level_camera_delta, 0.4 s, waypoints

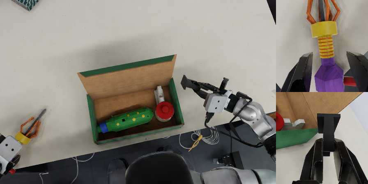R 175 795 244, -77 34 54, 27 -58 77, 11. L -384 854 59, 4 89 45, 75 28 -61, 45. Camera 933, 0 96 27, 100 0 0

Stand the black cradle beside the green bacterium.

R419481454515446456489 L495504500502484501501
